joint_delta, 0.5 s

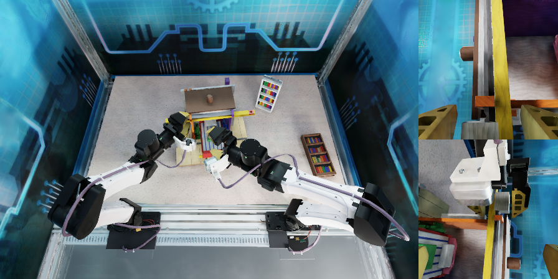R joints 56 62 36 13 4 -83, 221 3 243, 59 77 -24, 22 13 97, 92. L joints -27 73 23 49 13 91, 325 94 229, 76 -64 -1, 0 1 -100, 51. Camera -152 -7 942, 48 2 -88, 0 -100 -2

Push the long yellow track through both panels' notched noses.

R500500500500500500501 L501501499508477491501
